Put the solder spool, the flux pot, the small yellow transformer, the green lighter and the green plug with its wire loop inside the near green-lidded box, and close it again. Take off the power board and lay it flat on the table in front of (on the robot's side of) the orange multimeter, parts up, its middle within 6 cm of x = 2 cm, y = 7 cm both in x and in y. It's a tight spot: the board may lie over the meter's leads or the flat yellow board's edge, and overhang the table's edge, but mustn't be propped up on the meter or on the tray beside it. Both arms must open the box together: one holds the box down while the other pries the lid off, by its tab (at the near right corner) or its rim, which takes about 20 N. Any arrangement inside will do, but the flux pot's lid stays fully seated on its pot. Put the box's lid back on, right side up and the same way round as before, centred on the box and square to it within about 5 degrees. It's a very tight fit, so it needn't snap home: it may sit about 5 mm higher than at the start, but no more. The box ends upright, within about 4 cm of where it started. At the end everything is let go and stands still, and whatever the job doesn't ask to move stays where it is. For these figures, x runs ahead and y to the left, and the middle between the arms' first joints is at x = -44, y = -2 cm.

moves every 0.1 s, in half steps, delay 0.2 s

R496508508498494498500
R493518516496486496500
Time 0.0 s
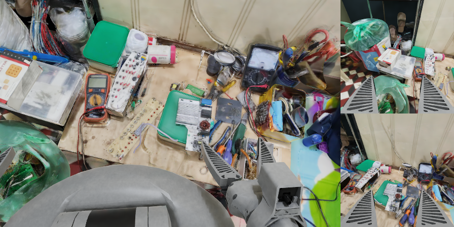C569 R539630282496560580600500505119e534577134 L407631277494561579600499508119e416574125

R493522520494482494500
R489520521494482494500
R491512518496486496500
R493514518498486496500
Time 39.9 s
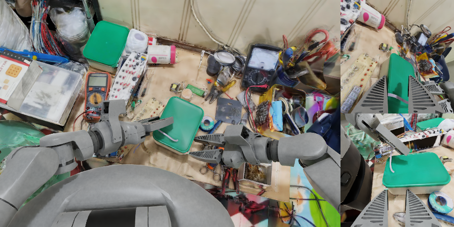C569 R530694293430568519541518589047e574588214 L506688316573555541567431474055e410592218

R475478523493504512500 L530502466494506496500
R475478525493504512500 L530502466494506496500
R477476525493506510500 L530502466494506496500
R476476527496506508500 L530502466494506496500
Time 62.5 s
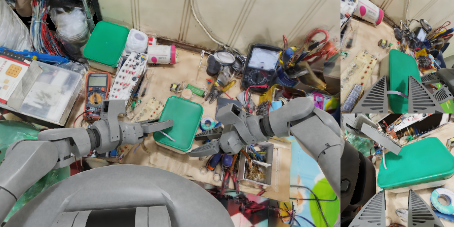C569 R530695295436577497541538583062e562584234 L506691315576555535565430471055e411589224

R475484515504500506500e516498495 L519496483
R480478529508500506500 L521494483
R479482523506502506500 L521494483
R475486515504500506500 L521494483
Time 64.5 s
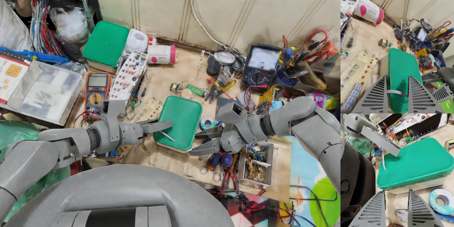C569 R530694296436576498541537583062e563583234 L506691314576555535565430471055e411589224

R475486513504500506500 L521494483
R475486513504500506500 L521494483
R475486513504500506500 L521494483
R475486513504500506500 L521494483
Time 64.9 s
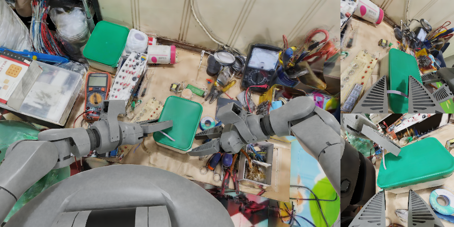C569 R530695296436577497541537583062e562584234 L506691314576555535565430471055e411589224

R475486513502500506500 L521494483
R475486513502500506500 L521494483
R475484515504500506500 L521494483
R475484513504500506500 L521494483
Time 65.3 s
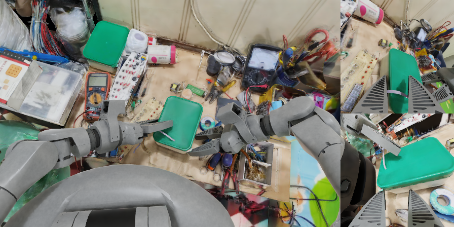C569 R530695295436577497541538583062e562584235 L506691314576555535565430471055e411589224

R475486513504500506500 L521494483
R475486513504502508500 L521494483
R475486513504502508500 L521494483
R475486513504500506500 L521494483
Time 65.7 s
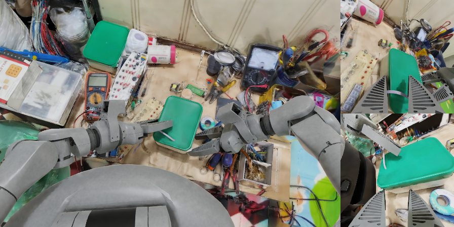C569 R530695295436577497541537583062e563583234 L506691315576555535565430471055e411589224

R475486513504500506500 L519496483
R475486513502500506500 L519496483
R475486513502500506500 L519496483
R475484515504500506500 L521494483
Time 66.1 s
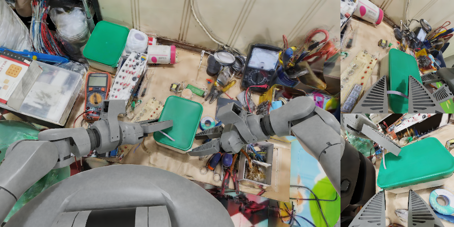C569 R530695295436577497541537583062e563584234 L506691315576555535565430471055e411589224

R475486513504500506500 L521494483
R475486513504500506500 L521494483
R475486513504500506500 L521494483
R475486513504502506500 L521494483
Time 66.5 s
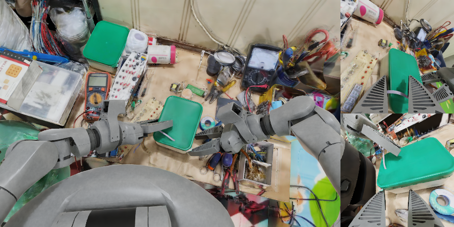C569 R530695296436577497541537583062e562583235 L506691315576555535565430471055e411589224

R475486513502502508500 L521494483
R475486513502502508500e487500509 L521494483
R475486515504500506500e496498504 L519496483
R478480527506500506500 L519496483
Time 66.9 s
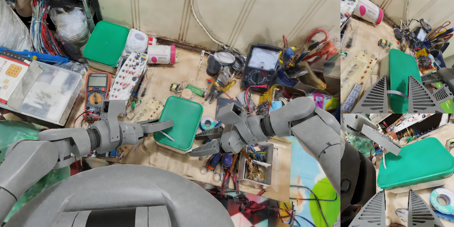C569 R530695294435576497541538583062e562584234 L506691314576555535565430471055e411589224

R477484519504502506500 L519496483
R473486513504500506500e502500496 L519496483
R475484515504500506500 L519494483
R475486513504500506500 L519494483
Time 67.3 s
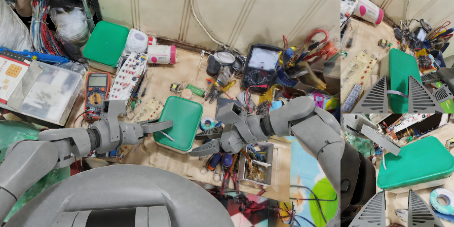C569 R530695295436576497541538583062e561583235 L506691314576555535565430471055e411589224

R475486513504500506500 L519496483
R482488507504502506500 L514498493490498493500
R490492501504504504500 L508498502483492489500
R498492500508506502500 L508494502487494489500
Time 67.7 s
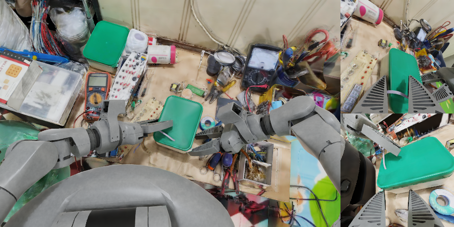C569 R530694296436577497541537584062e564583234 L506691315576555535565429472055e411589225

R502492498512506503500 L506494500494500494500
R504488496520512503500 L506494498500500498505
R506486496528516502500 L504494500502500500505
R505486486528516498500 L504498494500500498509
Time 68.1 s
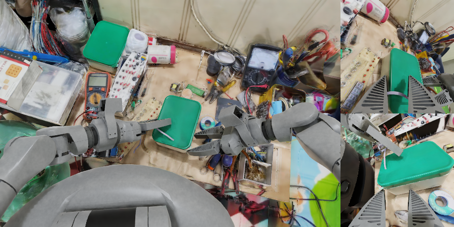C569 R530693297435576506543531585062e575582225 L505691316577555534563425478055e412588228

R505488484528514496500 L502502494500500498507
R503490488523506489500 L504504496500500500510
R501492490519500487500 L506504496500500500507
R500492498513498489500 L504504496
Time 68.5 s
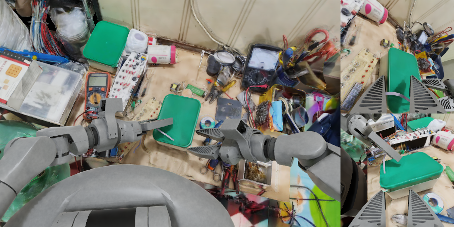C569 R530690297437573526552514584062e588578210 L505691316577554534563425478064e411588227

R500496500507494490500 L502504498
R500496504505490490500 L502504500
R497494510505490490500 L504504500
R498496508504494492500 L504502502
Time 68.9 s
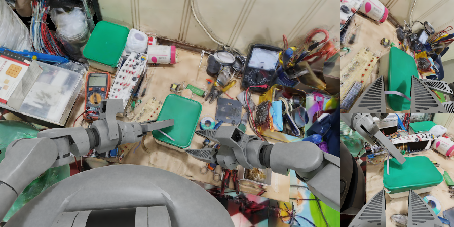C569 R529689296443575532549501587062e593574206 L506692315577554534562425478070e412588227

R498498508500494494506
R500500504498492492506 L502502500
R496498508496492492500
R494498508496492494500
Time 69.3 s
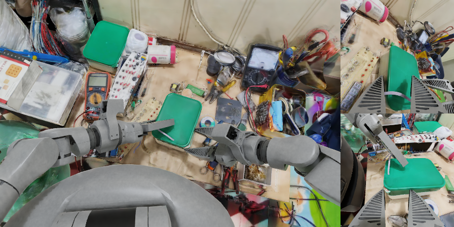C569 R528688297445578530544497590064e593573208 L506692315577554534562425478070e413588228

R493496510498492496500
R494498508498492496500
R494500506498492496500
R496500506
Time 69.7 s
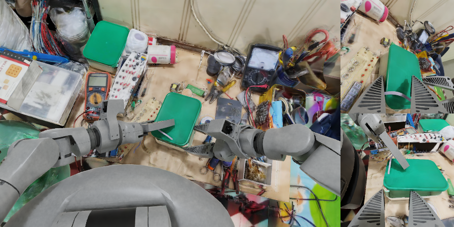C569 R527688298446580525538497592066e592574211 L506692315577554534562425478070e413588228

R498500506498498498505
R498500504496496498505
R498500506
R500500506
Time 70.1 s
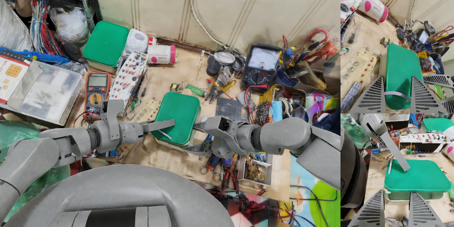C569 R526688299446581522535497594068e590574213 L506692315577554534562425478070e413588228

hold
hold
hold
hold
hold
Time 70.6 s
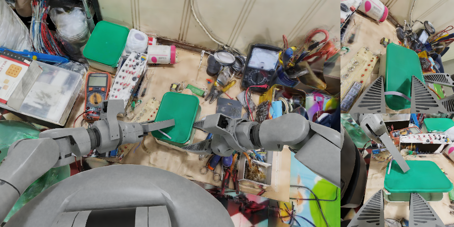C569 R525688300446582521533498594070e590574215 L506692315577554534562425478070e413588228

hold
L503498512500496500500
L507498522498492500500
L507496522498492500500
L501490514500496498495
L496486508500498498495
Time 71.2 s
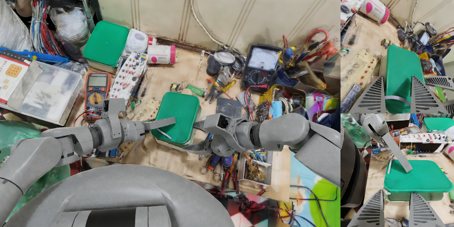C569 R525688299447582521534498594070e590574215 L507692317576555536563425480070e414588228

L492482506500498498491
L488484499498498500494
L488482497498500500489
L488482497498500500492
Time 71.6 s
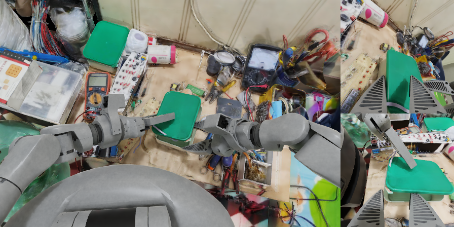C569 R525688299447582521534498594070e590574215 L507689319576554538563425480061e413588227

L488480499498500500490
L490478497498500500494
L490474497498498500489
L490476495498498500493
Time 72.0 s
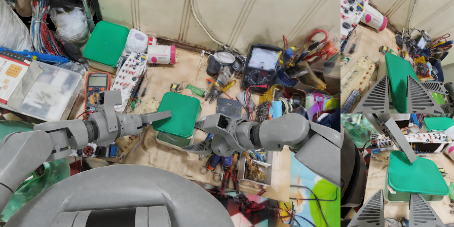C569 R525688299447582521534498594070e590574215 L505685320575554537563425480047e410589224

L494478494498500498488
L496478496498500498492
L496478496498500500489
L496478494498500500494
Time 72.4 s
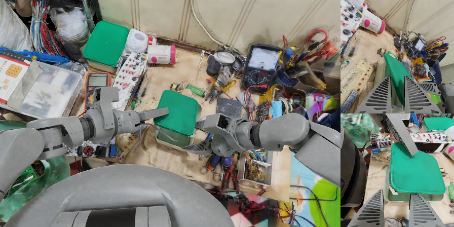C569 R525688299447582521534498594070e590574215 L504679320575554538563425480031e407590221

L498480494498500500491
L498482494498500500494
L500488494498500500480
L498498496498500500483
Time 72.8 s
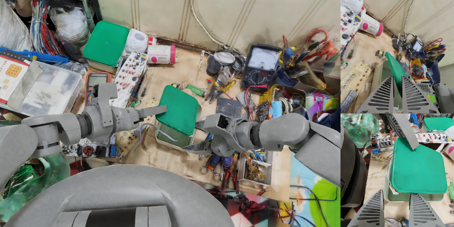C569 R525688299447582521534498594070e590574215 L503675320575554538563425480018e406591219

L498504494498500500491
L498502496498500500491
L498502496498500500491
L498490496
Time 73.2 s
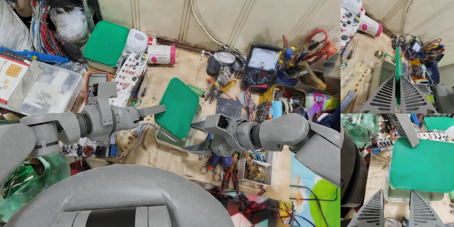C569 R525688299447582520534498594070e590574215 L503674320575554538564425480009e406591218

L496478498
L496470500
L498482498
R507498510496504494500 L498482498
R517498517495510490500 L496476498
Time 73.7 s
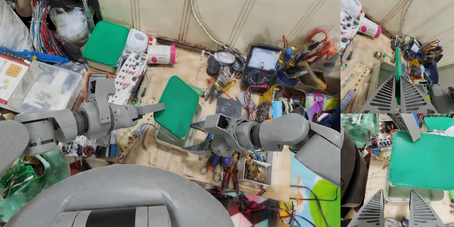C569 R525688299447582520533498594070e590574215 L503670320575554537564425481009e405592217

R521496521495514490500 L498470500
R525496521495514490500 L498470498
R521496519495510490500 L498476500
R519496521495510490500 L498476500
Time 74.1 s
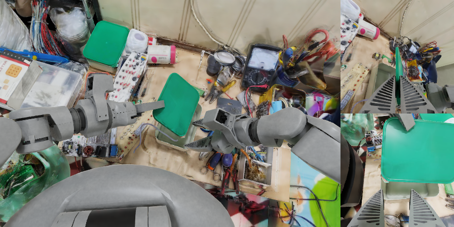C569 R528688302453586521539500592070e589574216 L502665320575555537564425481009e404592216

R519496521495512490500 L496472500
R521494523495514490500 L496468500
R521494523495514490500 L498470500
R517496519496512492500 L498474500
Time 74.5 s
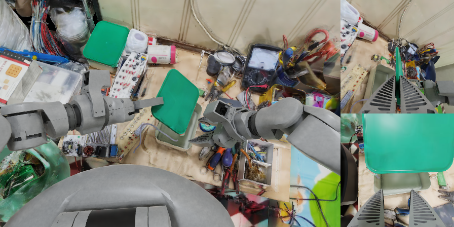C569 R532687305461590520546500589070e588573219 L501660321575555537564425481009e403592215

R517496519496510492500 L500486498
R519496517494510492500 L502494498
R519496519494512492500
R517498515494510492500 Le488496503
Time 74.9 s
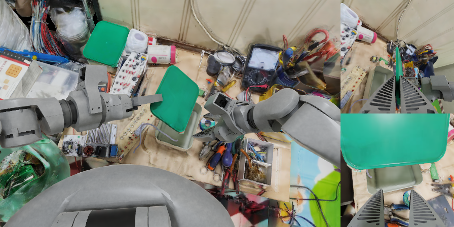C569 R535687309468593520553500585070e587574223 L500656321575555537564425481009e403592214

R515498515496510492500 Le488494503
R513498513496508494500 L494500506
R510500509496506496500
R510498507496506496500
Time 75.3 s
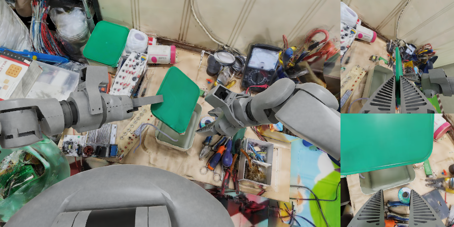C569 R538686312475595519558499581070e584574226 L501656320575555537564425481009e402592215

R510500503496506494500
R512502505496506494500
R510502505498504496500
R510502505498504496500
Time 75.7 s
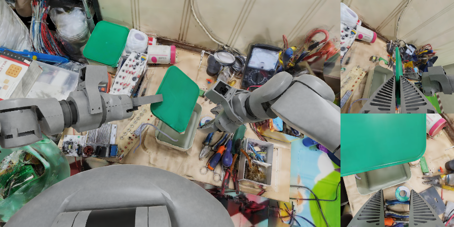C569 R540686314478596518561499579070e582574229 L501656321575554537564425481009e402592215

R512502505496504496500
R512500505496506496500
R510500505498504496500 Le490494503
R510500505498504496500 Le490494503
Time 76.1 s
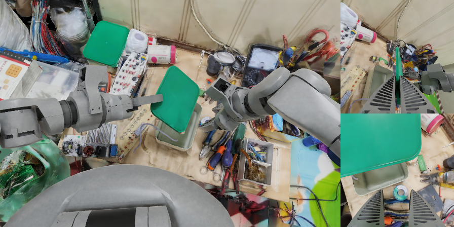C569 R541686315481597517563499578070e581574231 L501656320575554537563425481009e402592215

R512500507498506496500 L494502504
R512500507498506496500
R510500507498504496500
R510498507498504496500
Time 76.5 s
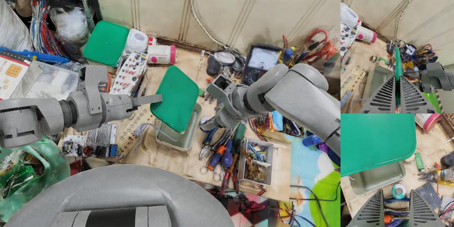C569 R543686316484597516565498576070e579574232 L500656321575554537564425481009e401591215

R510500505498504496500
R508502500
R506502500
R506502498
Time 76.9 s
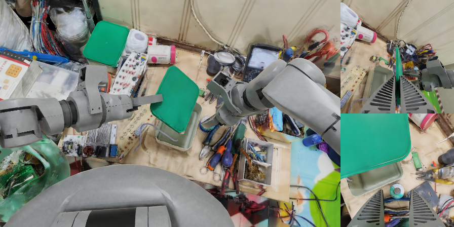C569 R543685317486598515567498574070e578574234 L501656321575554537564425481009e401591215

R506502498
R506504496
R506504496
R504502498
R504502498
hold
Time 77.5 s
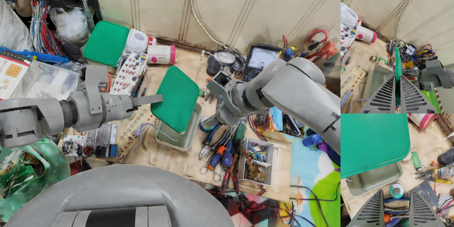C569 R544685317486598516567498574070e578574234 L501656321575554537563425481009e401591215

hold
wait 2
L486502497e490498497
L448510493e469492490
L397518488498500500491e439480481
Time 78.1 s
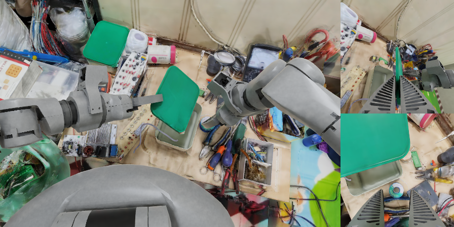C569 R544686317487598515567498574070e578574234 L500656321575554537564425481009e399590215

L347520483496498500491e413466473
L313514473e396450466
L294498466e388432462
L288474462e390418460
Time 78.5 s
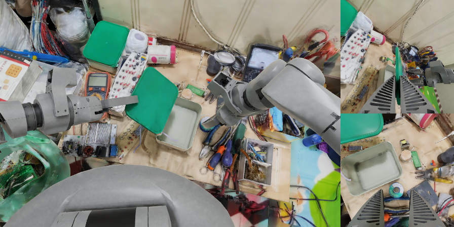C569 R544686317487598515567498574070e578574234 L484657319576553537562424481009e390587213

L298452463e402408460
L324440462e418406465
L356436466500500504491e436412470
L393444472502502504491e453428475
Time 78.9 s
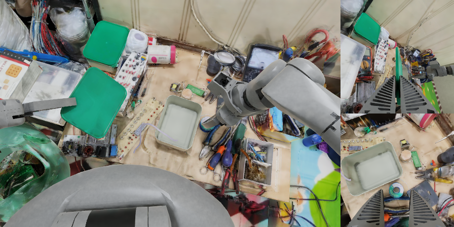C569 R544686317487598515567498574070e578574234 L441649313576553537562424482009e368571205

L437464480e473454486
L474484491e488480493
L494496496
L502500496
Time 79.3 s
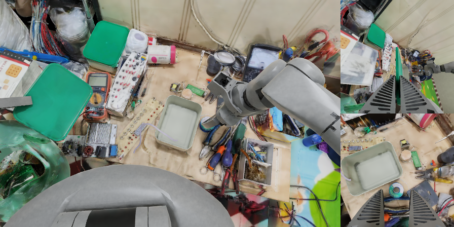C569 R544686317487598515567498574070e578574234 L422639309575554537563425481009e360558202

L502498496
L502498496
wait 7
R500512500
R500524498
R498530496
